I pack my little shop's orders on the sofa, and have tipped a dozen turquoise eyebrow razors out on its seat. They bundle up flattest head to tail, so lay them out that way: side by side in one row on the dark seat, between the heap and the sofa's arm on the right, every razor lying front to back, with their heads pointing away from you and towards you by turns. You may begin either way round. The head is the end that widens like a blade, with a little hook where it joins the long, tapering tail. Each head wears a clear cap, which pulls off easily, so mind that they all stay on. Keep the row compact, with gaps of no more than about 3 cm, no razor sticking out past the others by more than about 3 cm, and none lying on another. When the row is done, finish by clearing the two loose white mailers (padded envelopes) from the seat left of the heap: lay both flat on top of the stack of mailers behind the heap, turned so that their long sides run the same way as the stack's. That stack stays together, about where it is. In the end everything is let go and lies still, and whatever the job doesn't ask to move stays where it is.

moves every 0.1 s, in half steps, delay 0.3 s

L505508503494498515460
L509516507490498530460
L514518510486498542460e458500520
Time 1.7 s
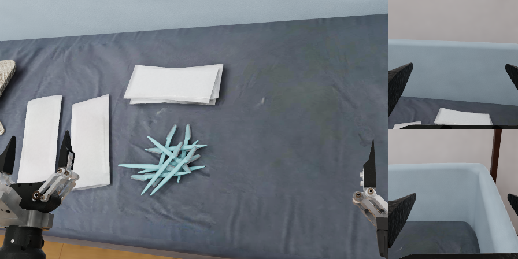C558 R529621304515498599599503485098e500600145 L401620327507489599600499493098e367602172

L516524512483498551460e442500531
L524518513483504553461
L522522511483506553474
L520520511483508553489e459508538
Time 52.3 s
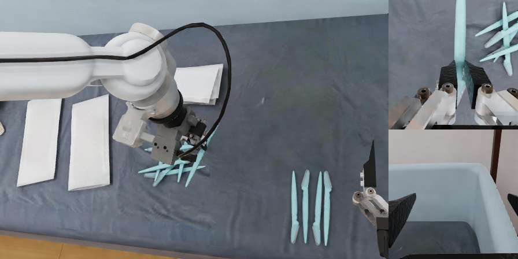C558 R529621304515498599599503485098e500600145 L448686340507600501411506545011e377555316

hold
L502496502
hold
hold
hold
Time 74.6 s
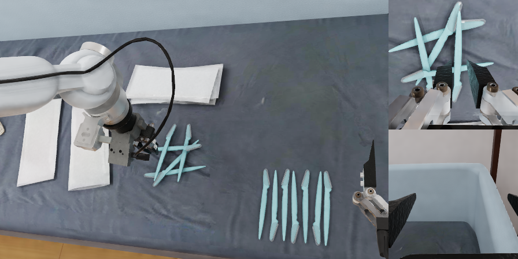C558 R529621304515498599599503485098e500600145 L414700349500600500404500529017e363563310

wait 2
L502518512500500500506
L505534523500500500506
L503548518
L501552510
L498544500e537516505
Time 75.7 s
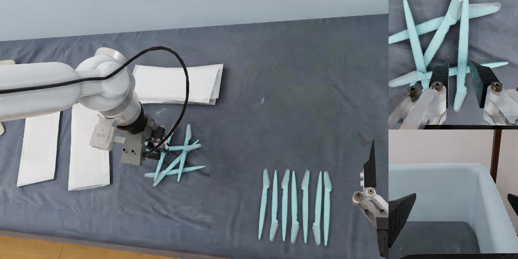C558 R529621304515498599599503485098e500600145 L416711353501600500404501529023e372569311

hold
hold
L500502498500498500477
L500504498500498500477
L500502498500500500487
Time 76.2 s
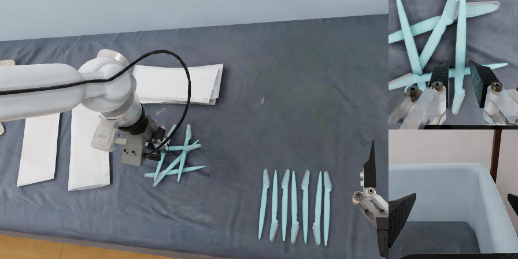C558 R529621304515498599599503485098e500600145 L416712353501600500404500529023e373569312

L500502498500500500490e507496503
L502480498500494500490
L506458497500486500490
L514444500500468500490
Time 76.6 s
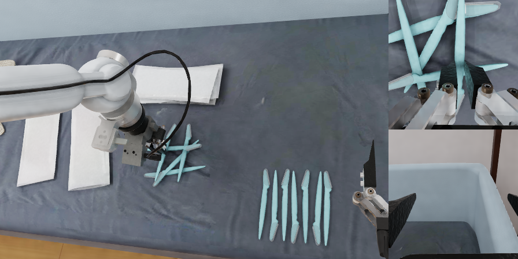C558 R529621304515498599599503485098e500600145 L416712353501600501404500528010e373569312

L520442501500454500490
L528450496500446498490
L528458496502444498490
L527466494500442498490
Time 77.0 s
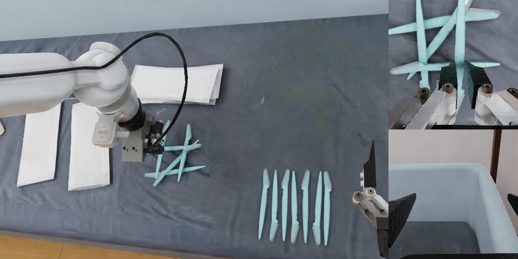C558 R529621304515498599599503485098e500600145 L417704352500600500401500511010e370565312

L527470494500442498490
L527476494500442498490
L527480490498442498490
L527484490498442498490
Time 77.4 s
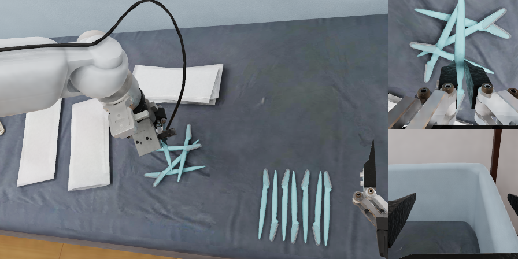C558 R529621304515498599599503485098e500600145 L423697352500600501405500468010e367563312

L527484492498442498490
L525486490498442498490
L527486490498440498490e490528487
L527488490498440498490e492532487
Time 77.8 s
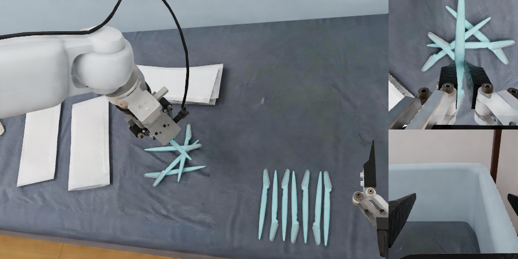C558 R529621304515498599599503485098e500600145 L428693351500600501428501431010e366566311

L529490488497442496490
L529492492498442498490
L527492490498442498490
L531492491498442498490
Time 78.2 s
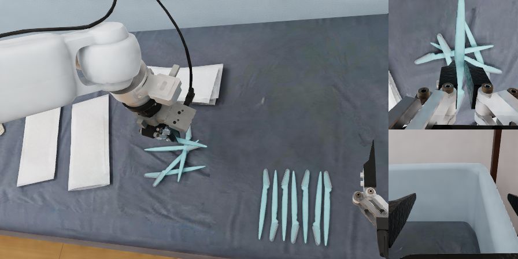C558 R529621304515498599599503485098e500600145 L432691350500600500460500408010e365570309

L509486507501432506490e608342561
L500486516501420510490e608362545
L496486517502412512490e599388530
L498486516502408512490e584416520
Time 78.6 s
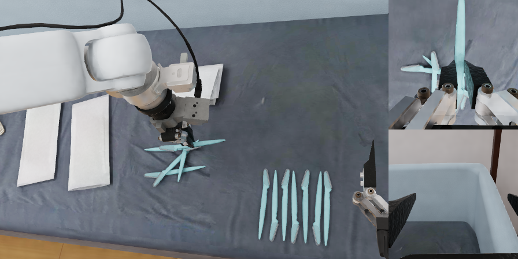C558 R529621304515498599599503485098e500600145 L442690345506600496497496400010e372564313

L504486514501406510490e562444511
L509490507499410508490e539472506
L516492498497416507490e523492503
L521494493497428505490
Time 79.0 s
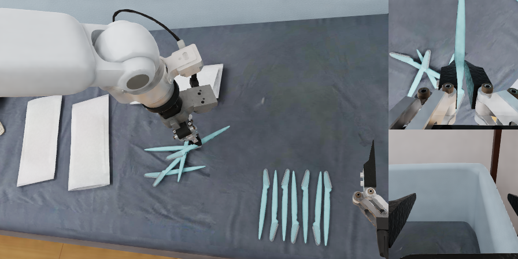C558 R529621304515498599599503485098e500600145 L445689346506600497539495408011e384550318

L527494494498444500490
L521498495498460498490
L516500496498472500490
L508500499500486500490
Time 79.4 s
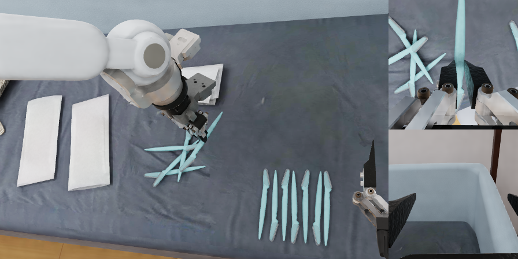C558 R529621304515498599599503485098e500600145 L448687346503600498582497442011e388548318

L506498499e494508499
hold
hold
hold
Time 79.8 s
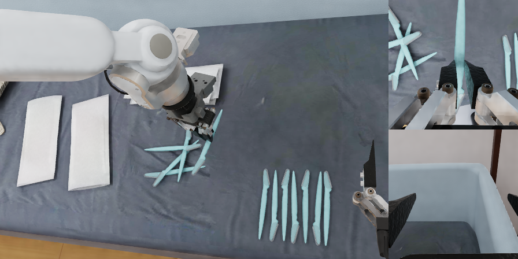C558 R529621304515498599599503485098e500600145 L451687345503600498590496457011e388550318

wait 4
L511506480498494498490
L523510462496488499490
L537522434492480497490
L549532420490476497490e486572488
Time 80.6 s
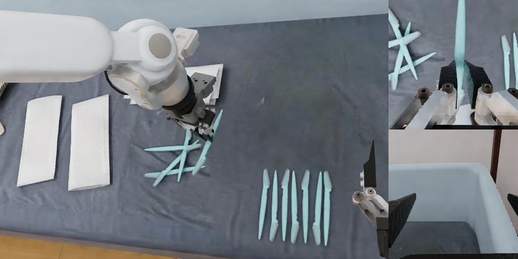C558 R529621304515498599599503485098e500600145 L451687345504600498591496458011e387551318

L552548414490478497490e485598480
L554560413487474494490
L539566434489480495490
L528568454494486499490e506590469
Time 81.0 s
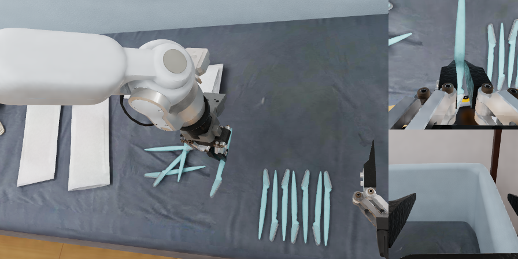C558 R529621304515498599599503485098e500600145 L456691335504600495595494470011e387557317

L517562475498492500490e497590464
L511558480496494499490
L503544495
L504532501e501542478
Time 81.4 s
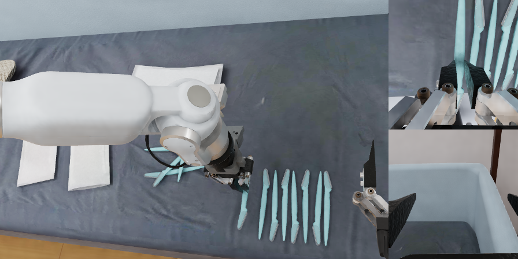C558 R529621304515498599599503485098e500600145 L464703322508599490598491483011e388574312

L502516502e493532483
L501506496
hold
L499500504
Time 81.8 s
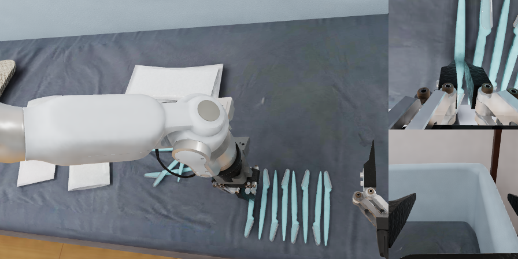C558 R529621304515498599599503485098e500600145 L466713320508599489598490485011e389585307

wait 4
L500500500500500500514
L500500500500500500507
hold
hold
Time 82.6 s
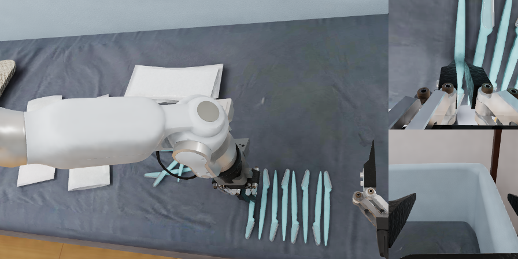C558 R529621304515498599599503485098e500600145 L466713320508599488598490486011e388587306

hold
hold
L498480502502502500500
L495458507502506500500
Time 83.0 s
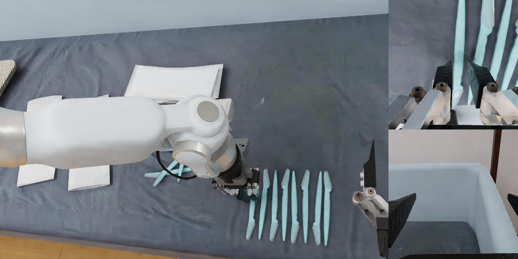C558 R529621304515498599599503485098e500600145 L466713320508599488598490486017e388586307

L481444523504522497500
L467442535506538497500e460460516
L450454546508548499500e462454516
L450466546508554497500
L442476549508556499500
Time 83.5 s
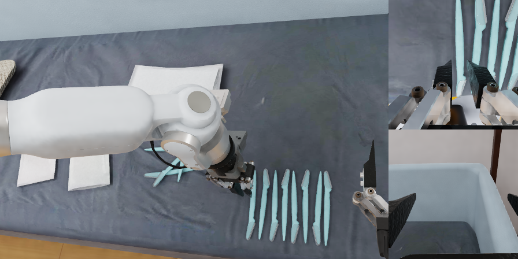C558 R529621304515498599599503485098e500600145 L463705322508599489596490474017e384581309

L440482549508554499500
L435486556510558503500
L433490554511558505500
L434496550507556503500e528442512
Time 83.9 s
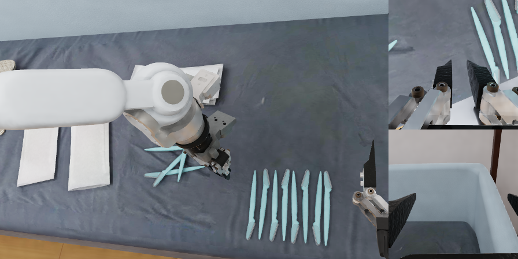C558 R529621304515498599599503485098e500600145 L454699331507599491578489438017e381569313

L439498551507556503500e532450510
L438502558509558505500
L441504553507556503500
L442508549505552503500
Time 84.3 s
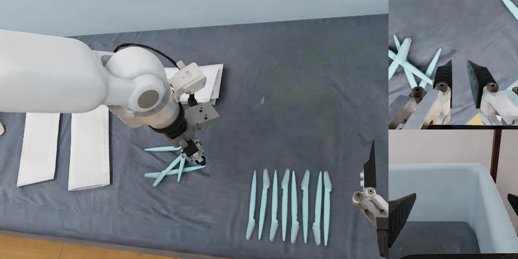C558 R529621304515498599599503485098e500600145 L442698341504600495545494411017e386554317

L444510547505550503500
L455512537505540503500
L464512529505532503500
L482508515502516502500e488514498
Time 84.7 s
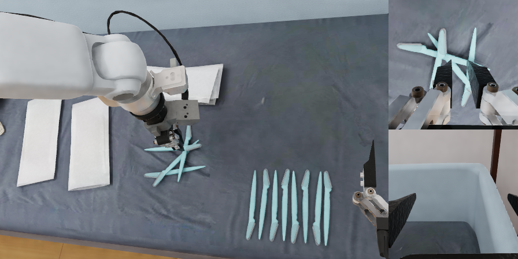C558 R529621304515498599599503485098e500600145 L431699351501600498505498400017e390550318

L492506501e484514498
L501502496
hold
hold
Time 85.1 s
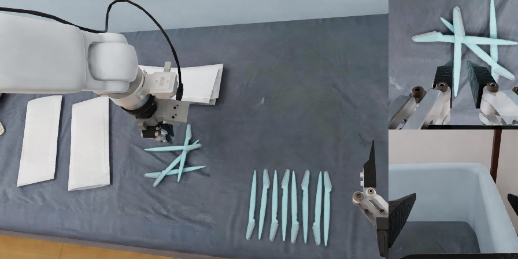C558 R529621304515498599599503485098e500600145 L425701356499600501486501401017e391551318

L498502498
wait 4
L486518502498500500506
L477536505500502500506
L477548505
L484550502e490556489
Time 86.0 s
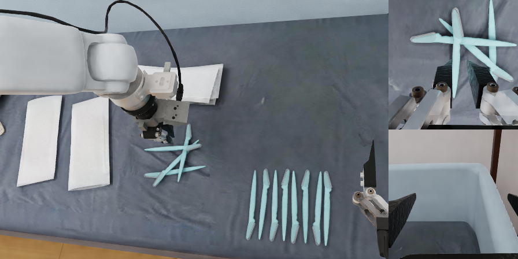C558 R529621304515498599599503485098e500600145 L425701356500600500487500401018e390552318

L494540503e488550490
L502530498
L502514502
L502504500
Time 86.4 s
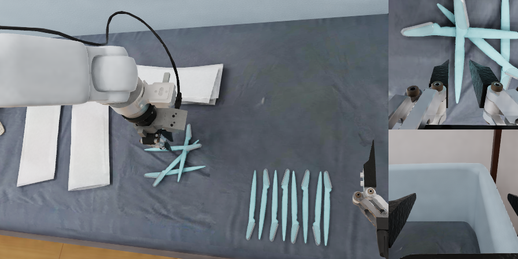C558 R529621304515498599599503485098e500600145 L421709357499600501485501401023e390559317

L506500501
L506500501
L506500499
L504500499
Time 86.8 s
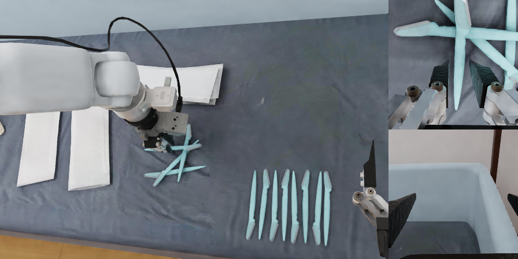C558 R529621304515498599599503485098e500600145 L421713357499600501486501401023e389564316

hold
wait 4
L500500500500500500477
L500502500500500500477
L500502500500500500487
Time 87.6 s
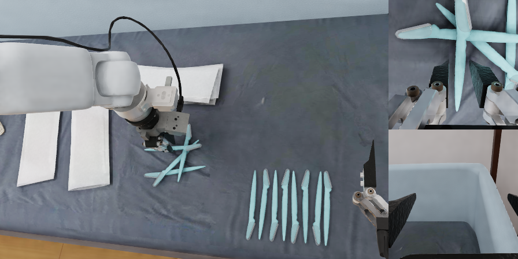C558 R529621304515498599599503485098e500600145 L421713357500600501486501401023e389564316

L500502500500500500490
L502482498498496500490
L504462497498494500490
L516438498500484500490e460458506
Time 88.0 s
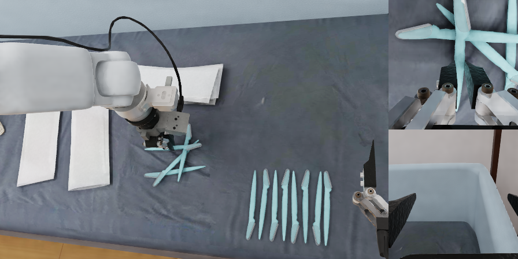C558 R529621304515498599599503485098e500600145 L421713357500600501486501401011e389564316

L523424495500472498490e452452505
L544428483499460494490
L548434483500452498490
L553448476498448498490
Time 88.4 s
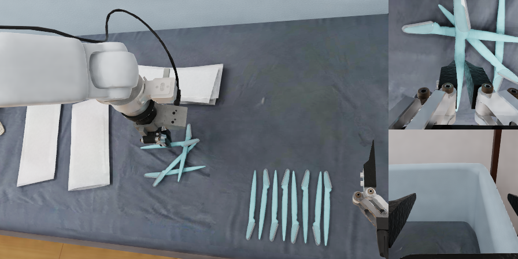C558 R529621304515498599599503485098e500600145 L422707356498600500492500400011e386559316

L555458478497448496490
L553470476497448496490e544454510
L544474482498452502490e554452510
L542478484498452502490
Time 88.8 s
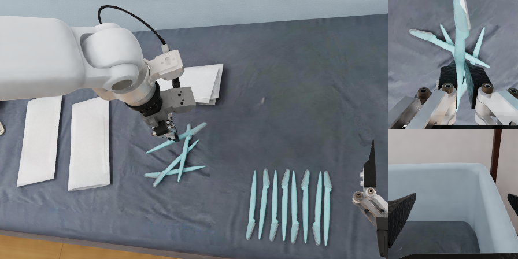C558 R529621304515498599599503485098e500600145 L431694352499600499526499403011e380554317

L544482482498450500490
L549488477496452501490e522496501
L549492475496452501490e529498502
L536494487498464500490
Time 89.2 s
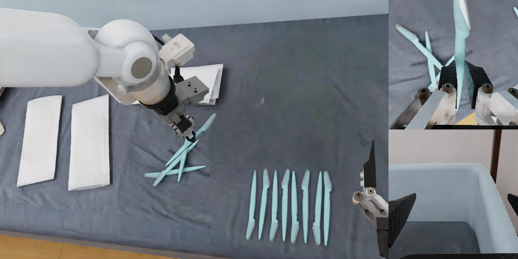C558 R529621304515498599599503485098e500600145 L442689348502600497565497424011e387547318

L527494490498474500490
L513498492498486500490
L508498499
hold
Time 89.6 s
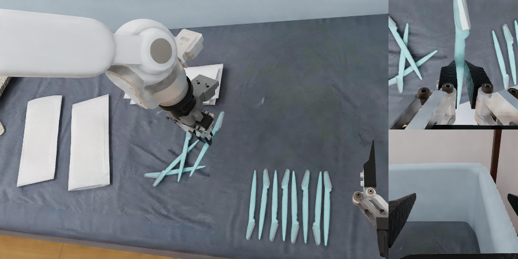C558 R529621304515498599599503485098e500600145 L450687344503600496584495446011e390548318

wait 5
L507506481498492498490
L515510461498486498490
L521526436494480499490
L527538423492474497490e466570489
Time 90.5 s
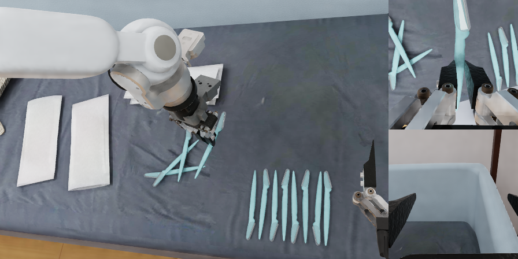C558 R529621304515498599599503485098e500600145 L452687343503600495587495452011e391548318

L527554423492474497490e461596483
L527564423491474495490
L520566443493480497490
L514564460496488499490e490586471
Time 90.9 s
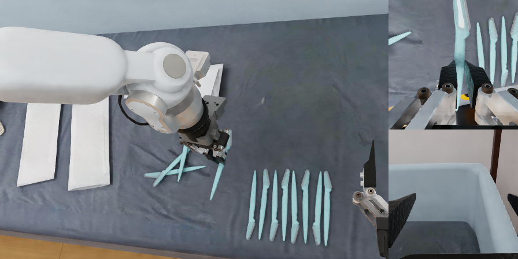C558 R529621304515498599599503485098e500600145 L456693332505600493594493468011e389557317

L509558478498494498490e483586468
L504554483496494499490
L497540496
L502528502e497538482
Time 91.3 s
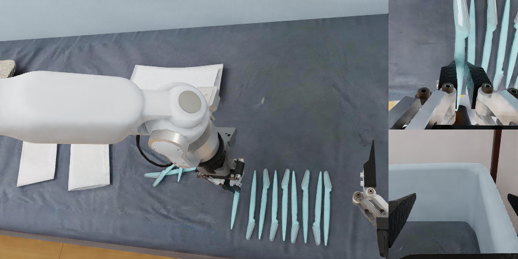C558 R529621304515498599599503485098e500600145 L460704323508599491597491478011e386571313

L502514500e492528485
L499506496
L496500503
L496500503
